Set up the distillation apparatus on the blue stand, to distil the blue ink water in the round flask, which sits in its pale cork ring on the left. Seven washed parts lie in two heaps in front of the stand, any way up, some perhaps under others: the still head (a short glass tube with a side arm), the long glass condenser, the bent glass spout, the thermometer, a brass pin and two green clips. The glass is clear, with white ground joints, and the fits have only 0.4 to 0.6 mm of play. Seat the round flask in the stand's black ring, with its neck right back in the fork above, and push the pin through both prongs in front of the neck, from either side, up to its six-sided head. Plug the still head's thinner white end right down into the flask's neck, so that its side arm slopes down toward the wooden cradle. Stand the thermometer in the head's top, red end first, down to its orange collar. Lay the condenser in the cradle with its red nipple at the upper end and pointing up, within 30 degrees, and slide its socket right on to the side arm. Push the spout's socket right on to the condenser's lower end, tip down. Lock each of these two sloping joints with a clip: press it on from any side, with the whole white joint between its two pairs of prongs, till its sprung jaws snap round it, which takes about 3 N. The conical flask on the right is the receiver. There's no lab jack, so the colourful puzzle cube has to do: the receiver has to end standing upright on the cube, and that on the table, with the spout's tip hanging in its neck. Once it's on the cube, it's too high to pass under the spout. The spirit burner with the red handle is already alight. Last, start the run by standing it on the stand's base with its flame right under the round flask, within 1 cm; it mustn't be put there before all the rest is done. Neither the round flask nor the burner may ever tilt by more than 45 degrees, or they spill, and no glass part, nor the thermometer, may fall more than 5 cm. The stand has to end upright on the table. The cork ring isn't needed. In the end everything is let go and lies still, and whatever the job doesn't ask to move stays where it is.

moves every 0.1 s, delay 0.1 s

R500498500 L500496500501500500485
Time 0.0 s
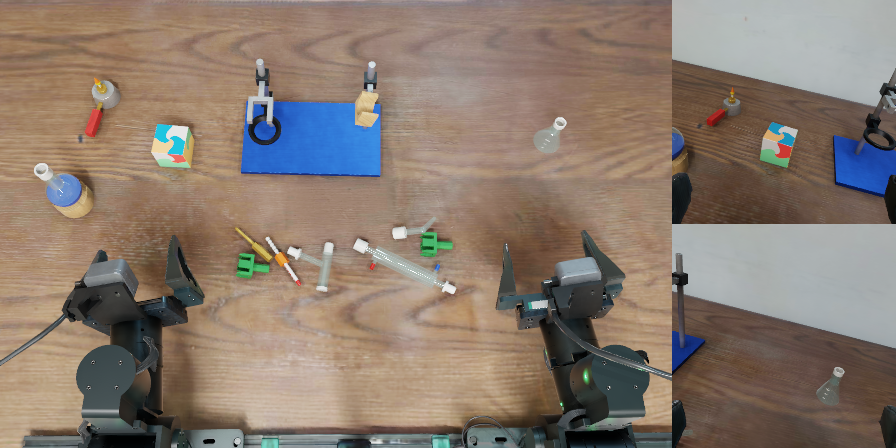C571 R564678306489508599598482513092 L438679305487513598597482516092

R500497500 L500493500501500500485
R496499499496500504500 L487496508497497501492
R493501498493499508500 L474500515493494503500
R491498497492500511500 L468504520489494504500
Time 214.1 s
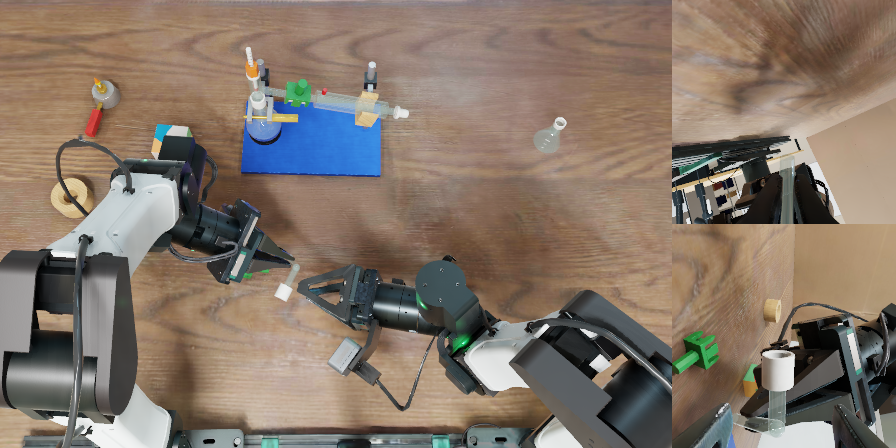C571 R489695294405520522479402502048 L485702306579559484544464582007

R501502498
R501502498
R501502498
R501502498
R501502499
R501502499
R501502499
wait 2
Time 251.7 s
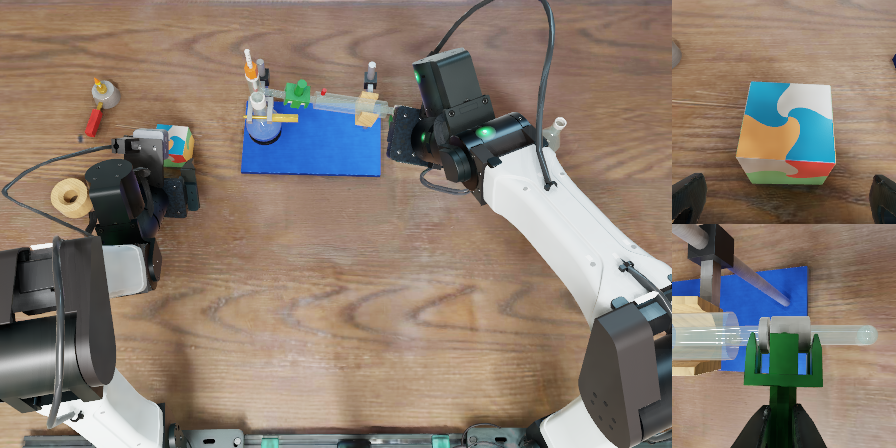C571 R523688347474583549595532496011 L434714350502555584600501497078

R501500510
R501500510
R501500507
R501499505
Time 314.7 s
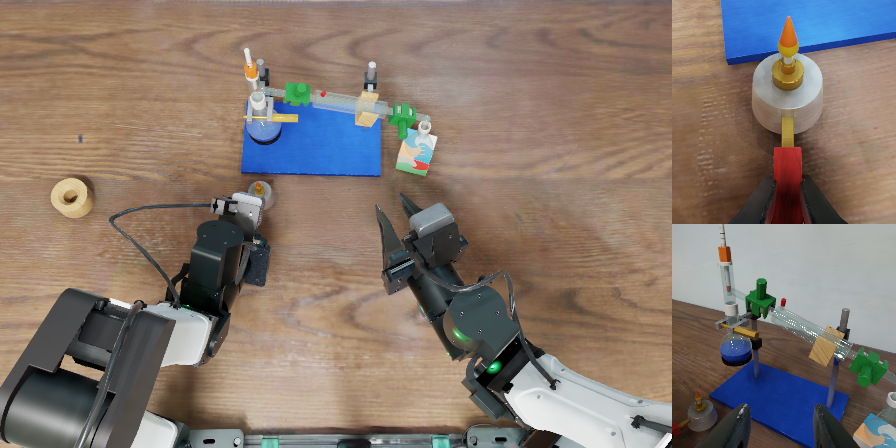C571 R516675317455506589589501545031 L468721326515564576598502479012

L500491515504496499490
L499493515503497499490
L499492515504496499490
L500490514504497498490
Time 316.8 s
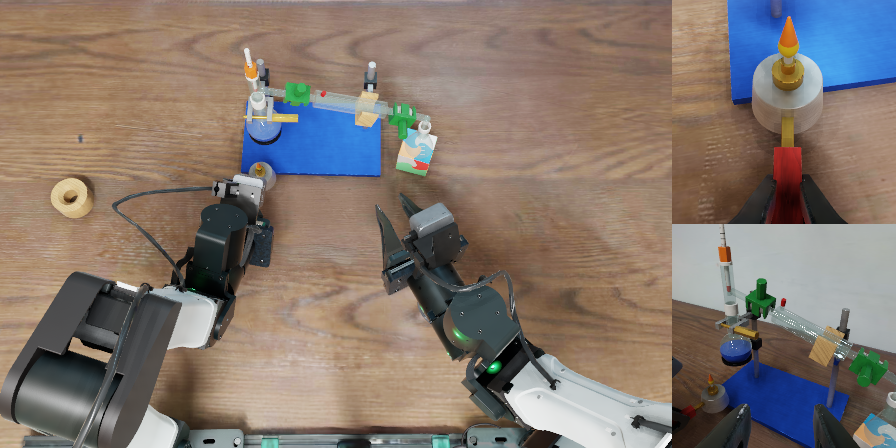C571 R516675317455506589589501545031 L468718333514560579598501482012

L500511504496500501490
L500513503495500501490
L500513503495500501490
L500513503496500501490
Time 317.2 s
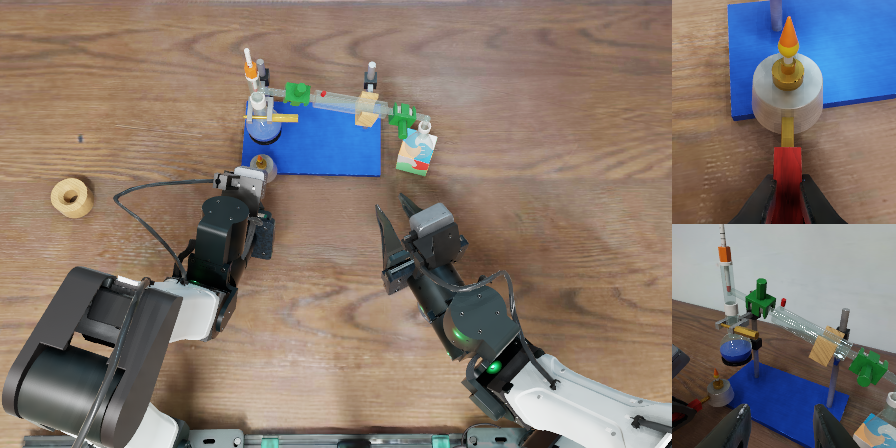C571 R516675317455506589589501545031 L469717336514560579598501482012

L500513503496500501490
L500514504496500501490
L500513504496500501490
L500513504496500501490
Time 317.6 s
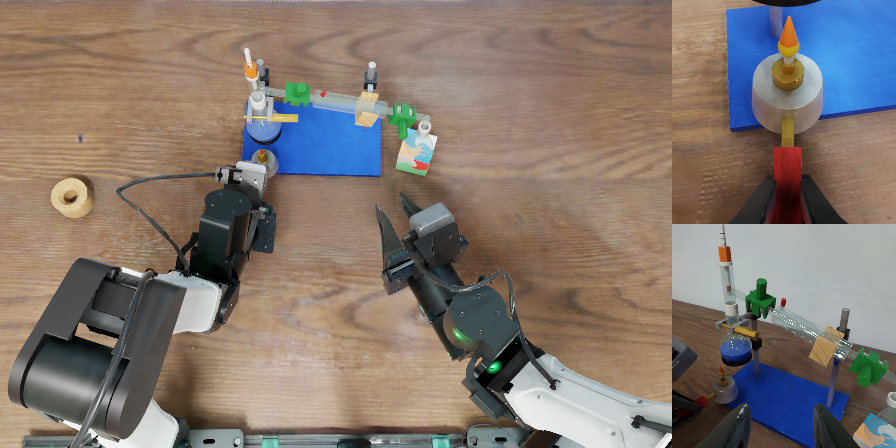C571 R516675317455506589589501545031 L469717338514559579598501482012

L500513504496500501490
L500514503495500501490
L500513504496500501490
L500511506497500500490
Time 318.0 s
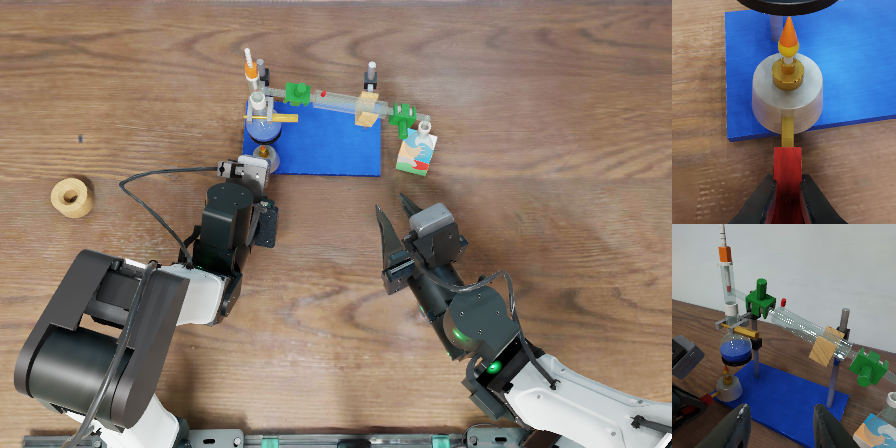C571 R516675317455506589589501545031 L470718340513560579598501483012

L500511506497500500490
L501511506497500500490
L502511506496501500490
L502511505496501500490
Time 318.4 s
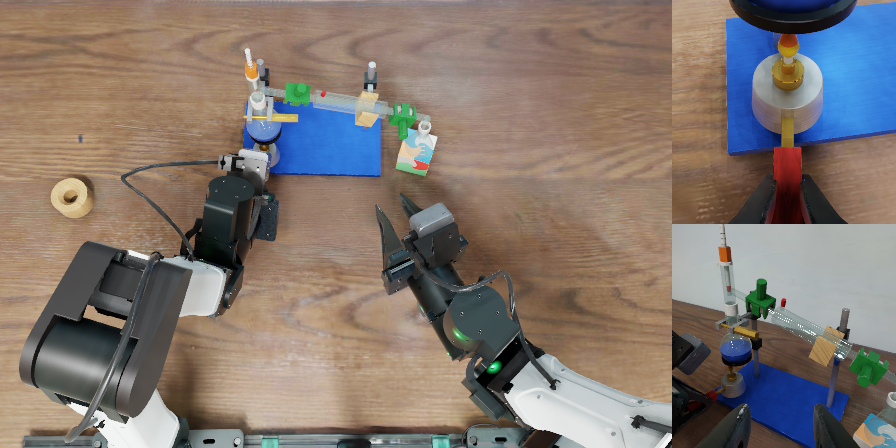C571 R516675317455506589589501545031 L470718343513560579599501483012

L502510506498501500490
L503509507
L503508508
L503510506
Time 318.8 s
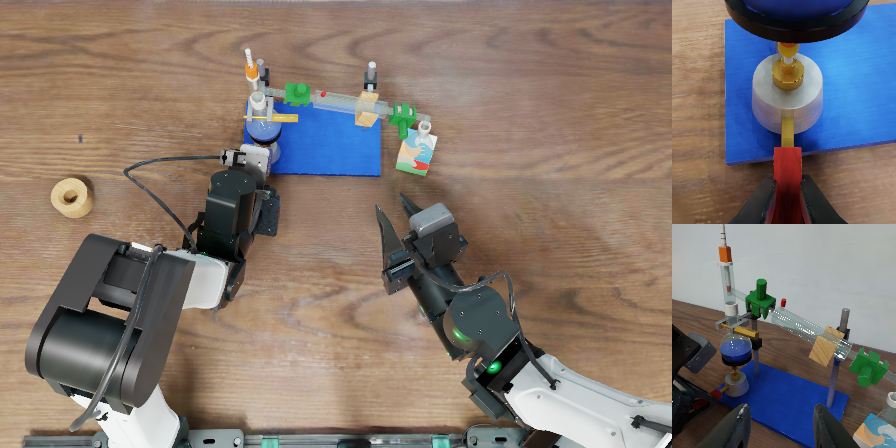C571 R516675317455506589589501545031 L470719345512560579599501484012

L503512505
L502513502
L502512500
L501512499
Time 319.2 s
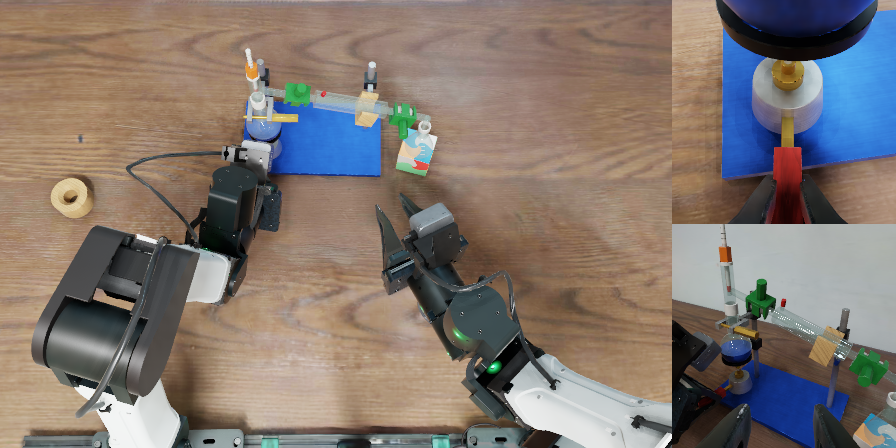C571 R516675317455506589589501545031 L470719346512559579599501484012

L501512498497501500490
L501512498497501500490
L501512498497501500490
L501510498
L501505499
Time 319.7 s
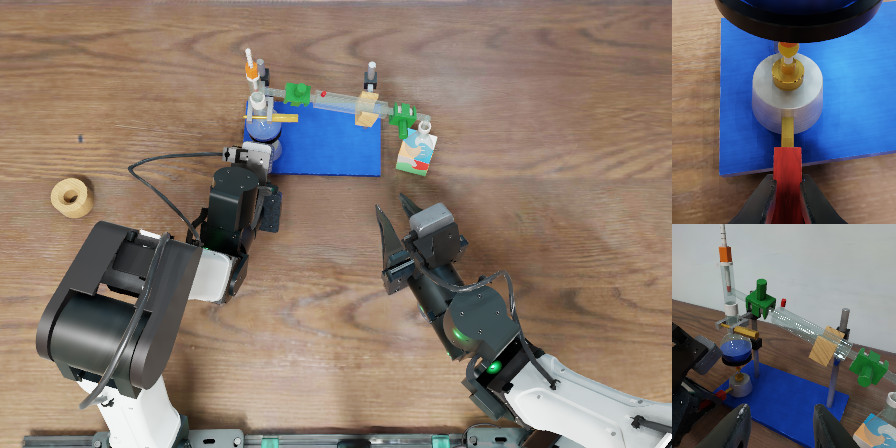C571 R516675317455506589589501545031 L470722346512561578599501484012

L501502499
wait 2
L501501499500501500522
L501501499500501500522
L500501499499501500516
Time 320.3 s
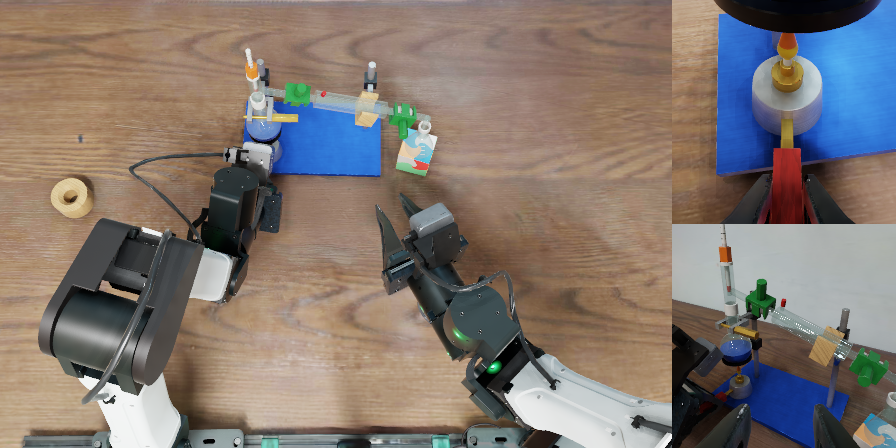C571 R516675317455506589589501545031 L471721347513560579599501483032

L500503498
L500503498
L500503498
L499502498
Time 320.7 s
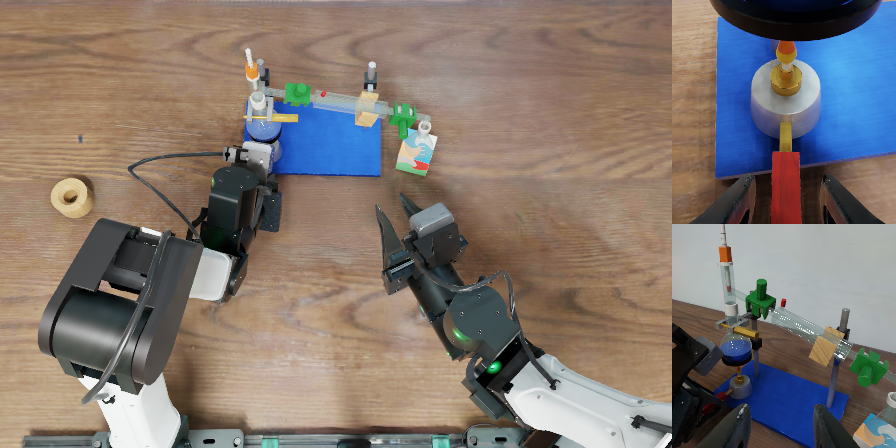C571 R516675317455506589589501545031 L471721347513560579599500483032

L500502498
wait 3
L500496500501500500500
L500492501
L500487499
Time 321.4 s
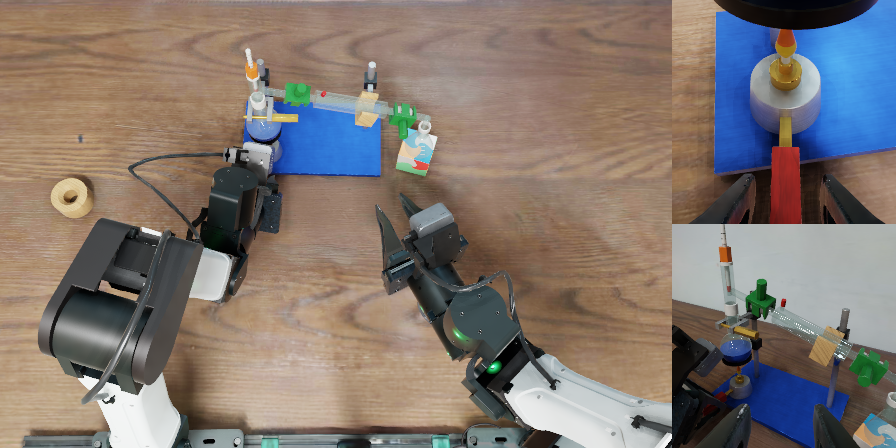C571 R516675317455506589589501545031 L471722346513562577599500483032

L500480498
L500470499505500499500
L500467497505500499500
L498465492503500500500
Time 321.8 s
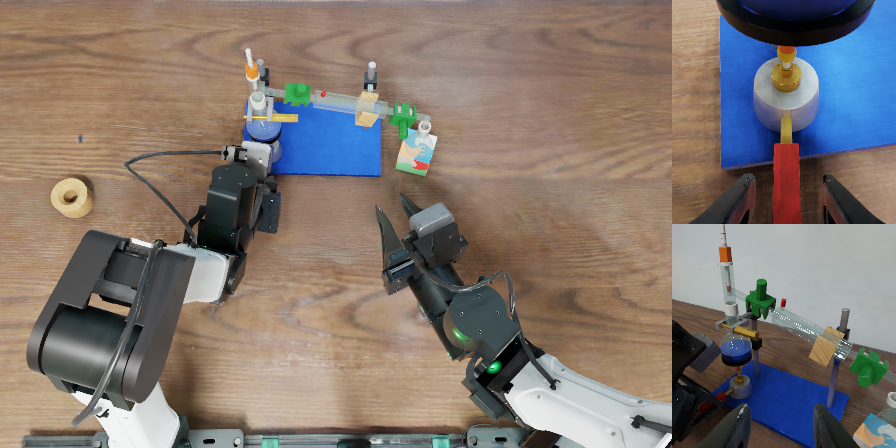C571 R516675317455506589589501545031 L470718345513562577599500483032

L496463489
L495453488503501500509
L493447486504502499509
L491437487505503499514
